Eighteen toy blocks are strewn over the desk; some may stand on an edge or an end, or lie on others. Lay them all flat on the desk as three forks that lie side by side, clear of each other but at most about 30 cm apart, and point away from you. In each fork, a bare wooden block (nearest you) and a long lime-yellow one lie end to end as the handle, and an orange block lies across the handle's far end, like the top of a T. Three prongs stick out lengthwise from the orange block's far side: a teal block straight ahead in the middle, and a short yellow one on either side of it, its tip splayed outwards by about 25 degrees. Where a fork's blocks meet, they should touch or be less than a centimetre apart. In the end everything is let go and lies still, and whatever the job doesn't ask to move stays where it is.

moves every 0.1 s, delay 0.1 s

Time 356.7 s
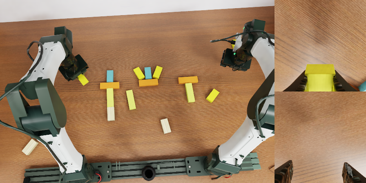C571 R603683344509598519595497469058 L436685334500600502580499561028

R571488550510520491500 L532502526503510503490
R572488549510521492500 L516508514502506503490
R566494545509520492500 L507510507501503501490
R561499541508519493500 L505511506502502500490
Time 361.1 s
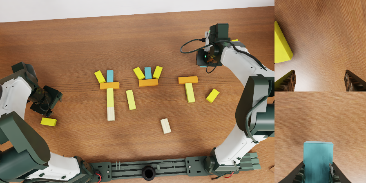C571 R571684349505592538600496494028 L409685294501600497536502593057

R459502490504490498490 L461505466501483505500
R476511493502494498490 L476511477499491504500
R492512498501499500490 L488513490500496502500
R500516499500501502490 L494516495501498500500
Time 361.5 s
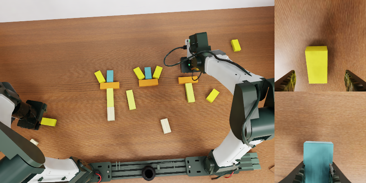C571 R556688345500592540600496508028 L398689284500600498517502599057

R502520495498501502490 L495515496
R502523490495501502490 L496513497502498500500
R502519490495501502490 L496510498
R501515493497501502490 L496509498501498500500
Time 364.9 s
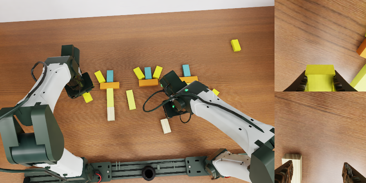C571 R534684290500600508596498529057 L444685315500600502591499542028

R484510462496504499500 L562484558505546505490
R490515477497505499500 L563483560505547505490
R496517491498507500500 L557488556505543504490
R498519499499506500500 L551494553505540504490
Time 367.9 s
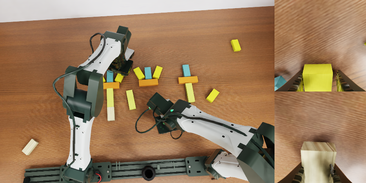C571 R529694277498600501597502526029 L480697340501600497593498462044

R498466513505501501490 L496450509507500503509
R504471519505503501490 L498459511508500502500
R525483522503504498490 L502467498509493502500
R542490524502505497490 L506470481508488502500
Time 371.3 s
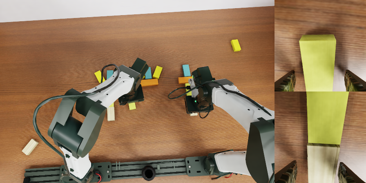C571 R558694295497600500600503508051 L491697307500600498598500519058

R508468516506503496505 L495504501
R514476521504508496500 L495504501
R528483528503520496500 L495504501
R540487534502530495500 L495504501
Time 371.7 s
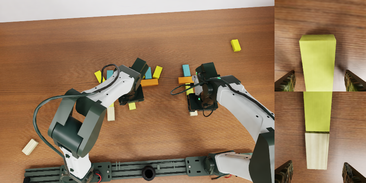C571 R561687297498600500600501503058 L491697307500600498598500519058

R549490539502539495500 L495504501
R553490541503543495500 L495504502
R550491539503542495500 L495504501
R546492536503540496500 L495504501
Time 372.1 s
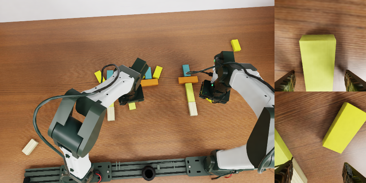C571 R576687307501600499594499466058 L491697307500600498598500519058

R532495528504529496500 L495504501
R522497522504520496500 L495504501
R510506510502512498500 L495504501
R505514506502508500500 L495504501
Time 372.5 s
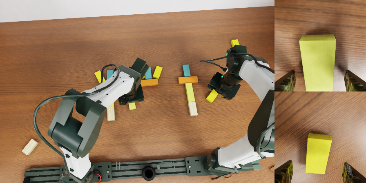C571 R585689313501600498581498441058 L491697307500600498598500519058

R503517503501506501500 L495504502
R501519497499505501500 L495504501
R501516498499504501500 L495504501
R501512499499503501500 L495504501
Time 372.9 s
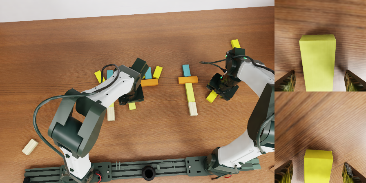C571 R586695314500600499578499438058 L491697307500600498598500519058

R501507499499503501500 L495504501
R501505499 L495504501
R501505499 L495504501
R501505499 L495504501
R501505499 L495504502
R501505499 L495504501
R501505499 L495504501
R501505499 L495504501
R501501500500502499462 L496499504502498500462
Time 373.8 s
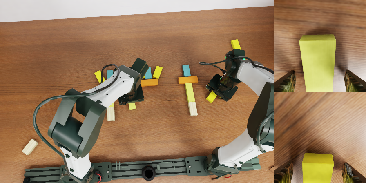C571 R586696314499600499578500437058 L491697307500600498598500519058

R502498501501502499462 L497494507503498500462
R501497500500502499482 L497492507503498500483
R500497500500502500492 L498490508503498500493
R501487500502502499472 L499479510506498498472
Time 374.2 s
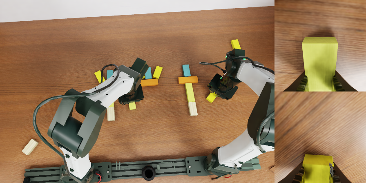C571 R586696314500600500578500437029 L491697308500600500598500519028

R501477500505502499472 L500468512509498497472
R503464504507502497472 L501459511508499498473
R506453509508502496490 L502451509507500498490
R502463516506500496490 L510459511506502499490
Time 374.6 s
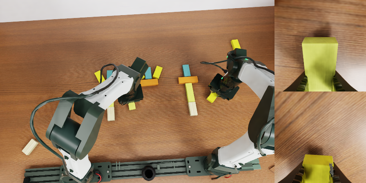C571 R586693313499600500577501437029 L490694307499600499598501519028

R499473525506498496490 L516470513505503500490
R490481541505493496490 L532478512504507501490
R482487553503489496490 L545485511503509502490
R476490568503485495490 L551491509502510502490
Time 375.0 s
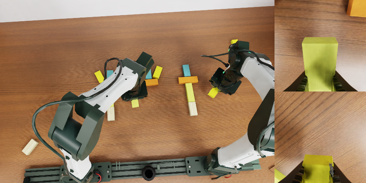C571 R584687319500600503580502440029 L497688308499600498599502513028

R475489573503483495490 L550491508502508500490
R477488571504483495490 L536491510504504499490
R480489566504484496490 L525492511505501498490
R487493548504488496490 L508501509503498499490
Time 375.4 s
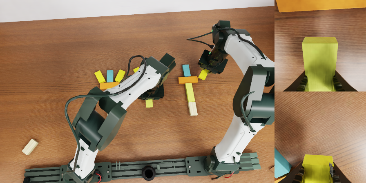C571 R575687341500600503589501454029 L511690308497600496600503502028

R492497535505492496490 L499510508501496499490
R493507514502494498490 L497513511502495498490
R491516503499496499490 L496514513502495497490
R489519497497496500490 L495511513502495498490
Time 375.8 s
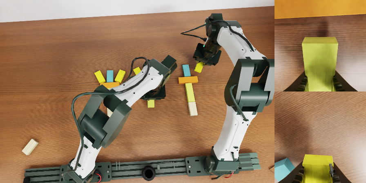C571 R572690349500600504592501461028 L513695309497600497600503503028

R488522490495497500490 L494508512501495498490
R489520490495497500490 L494506509501496499490
R490516492496497501490 L493507507500496500490
R492511495497498500490 L492506505500496501490
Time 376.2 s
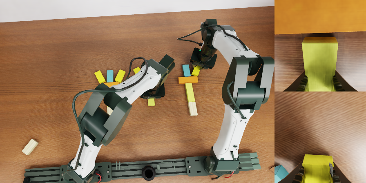C571 R570696347500600499593500463028 L513697312500600498600500504028

R493510495497498500490 L492506504499496501490
R493509496497498500490 L492506504499497501490
R493509496497498500490 L492506503499497501490
R493509496497498500490 L492506503499497501490
R493509496497498500490 L492506503499496501490
R493509496497498500490 L492506503499496501490
R493509496497498500490 L492506503499497501490
R493509496497498500490 L492506503499497501490
R493509496497498500490 L492506503499497501490
R496502500499499500514 L493500504500497501514
R499495504501500500500 L495493505501497500505
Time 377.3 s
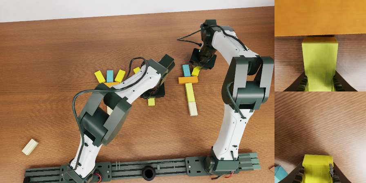C571 R570696347500600499593500463029 L513697312501600498600499505028

R499493505502500500510 L496491507502497500512
R498491506 L496489508503497500505
R498477510506500500500 L499475511506497497512
R499464514509500500500 L501462514508497495508
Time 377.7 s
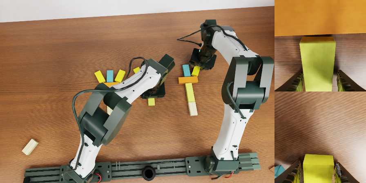C571 R570696347499600499593500463040 L514697312502600498600498505042

R498454511508499499518 L499450512507497496513
R497444509507498498518 L497439510506497497510
R499447511507498497509 L490441507507499498505
R500455514508498496500 L481448504507500499500
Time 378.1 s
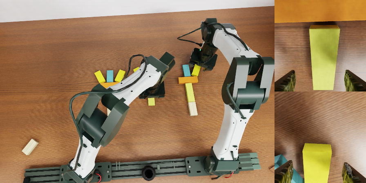C571 R569692345499600495593499464057 L512691310500600495600500505057

R514464521511496495500 L459462494507504499500
R527469527514495493500 L439473486507507500500
R548471539519489490500 L423480478507511501500
R568471549523485488500 L418481476507514501500
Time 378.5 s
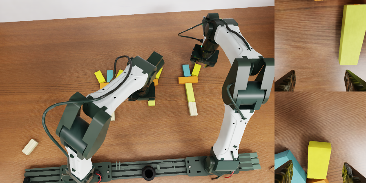C571 R571689349501600500595499468057 L499685304500600495600501502058

R579470553525481488500 L415483473507516501500
R580473552524478489500 L415486473507517501500
R577478551522476490500 L414488470506519502500
R574484551521475492500 L415489468505520503500
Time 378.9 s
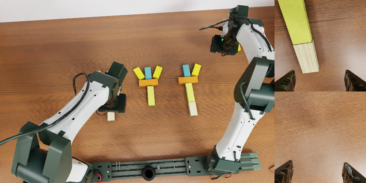C571 R596685365507596527598498482057 L471683292500600496600500492058

R564491547519476494500 L414490474504522503500
R555493544518477496500 L413491480504523504500
R535494533514482498500 L411493476502524504500
R519495525511486498500 L410493468501526504500
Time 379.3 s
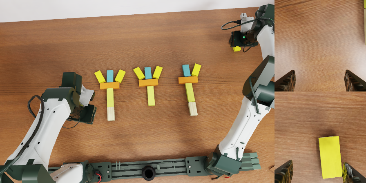C571 R618687378504590544600495500057 L442682284500600498598500482058

R505502514507491501500 L414492458501527504500
R500510509505494503500 L419492451500528504500
R499511506504496504500 L420491453500529504500
R499513503503498504500 L417491458499529504500
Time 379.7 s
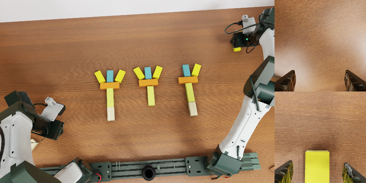C571 R621692381499587549599496509057 L414683269500600497595500470058

R500514500501499504500 L420496467500528504500
R502513499501500504500 L424500473501526505500
R502511498501500503500 L452508479500520503500
R501515496499500503500 L474514485499515502500
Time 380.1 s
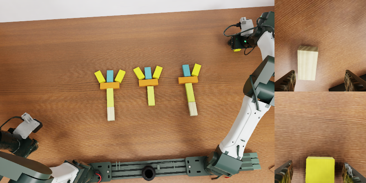C571 R620695382495586552599499511057 L391686257501600496588498453058

R501515494497500502500 L488514494501510501500
R501514494497501502500 L494515497502505501500
R501514494497501502500 L498514497502501500500
R501514494497501502500 L499513498
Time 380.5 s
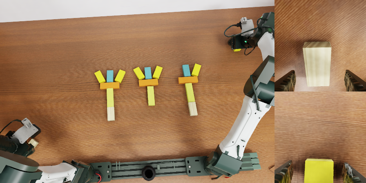C571 R621695383494585553599500512057 L386693256500600497583498444058

R501514494497501502500 L498510499503498500500
R501514494497501502500 L499509499503498500500
R501514494497501502500 L498504499503498500500
R501514494497501502500 L499504498
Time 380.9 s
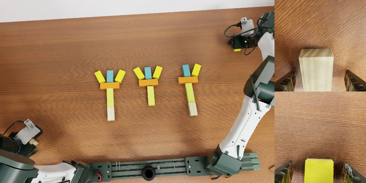C571 R621695383493585553599500512057 L386696256501600498583498444058

R501514494497501501500 L500503498
R500514494497501501500 L500503498
R500514494496501501500 L500503498
R500514493496501501500 L500503498
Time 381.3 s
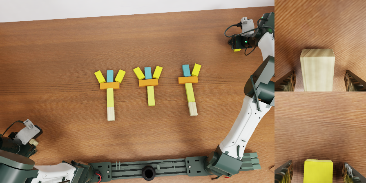C571 R621695383493584554599501512057 L386697256501600499583498445058

R500513493496501501500 L500503498
R500514493496501501500 L500503498
R501503496497501499463 L497500499501499501462
R503493499498502498463 L495496499501499502462
R501489500499501498482 L497494498501499502483
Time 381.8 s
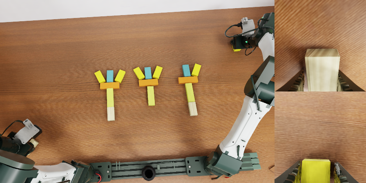C571 R621695383493584554599500512034 L385697256500600500583500445033

R502486503501501498492 L495493499501499503492
R504469507504501496472 L494480499502499506472
R506453511508501495472 L492467499503499508472
R505444507505502495472 L492455501503500509472
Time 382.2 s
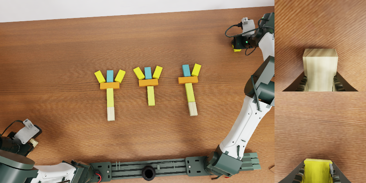C571 R621695383493584553599501512028 L385696256500600500583500445029

R503437502503502495490 L491449503503500508490
R493437501504500495490 L495451506502499507490
R485437503506498494490 L502456506501498507490
R464439497508495494490 L530471510500495505490
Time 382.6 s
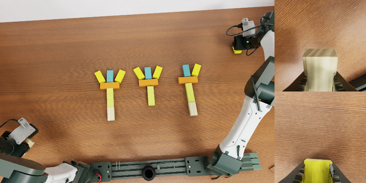C571 R620694379492588547599503511028 L388686256500600500583500444029

R444445491509492494490 L551483513500491503490
R428451485510490494490 L564490523500487502490
R423456481510489494490 L563493531500483502490
R423459477509489495490 L561491548502479504490
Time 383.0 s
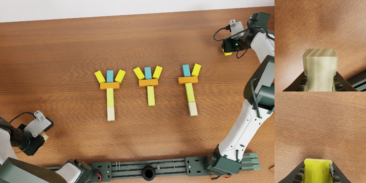C571 R601690373489587547598500522028 L406682263501600498583498444029

R425461477509490496490 L563490557503476504490
R426462477509491497490 L579491553504474504490
R425463477510492497490 L591491548505471503490
R425464478510493498490 L596489528506470503490
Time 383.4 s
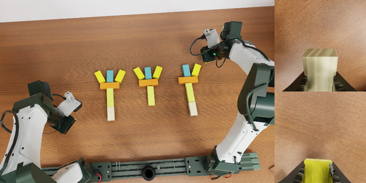C571 R574689361483587547593498537028 L432682279499600497586499448029

R426465478509493499490 L596488510506468502490
R434471481509494500490 L586487496507468502490
R441477485509496501490 L577487491507468501490
R462488491507499501490 L576488505507469499490
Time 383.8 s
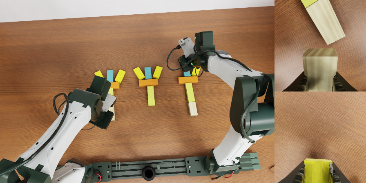C571 R548689351478586546587496549028 L465682280497600497592502461029

R478496497505501500490 L581489520507470498490
R493498503505503501490 L584490527506472498490
R502501506504504502490 L585490527506474498490
R506507502501504503490 L579495526507476497490
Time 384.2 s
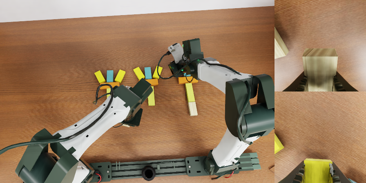C571 R541692348475585547586496552028 L492683283494600498598505479029

R507508498499503504490 L573500525507479496490
R507504499499503504490 L549505518506483496490
R507507497499503502490 L532507514505487497490
R507508495498503500490 L512510509502490497490
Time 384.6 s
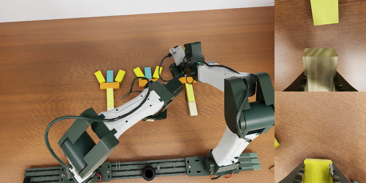C571 R541696348472584547586500551028 L512688288495600499600505495029

R508511494497504499490 L504514508500492497490
R508510494497504499490 L500513510500493497490
R508510493496503498490 L497514511500493497490
R508510493496503498490 L496511513501493497490
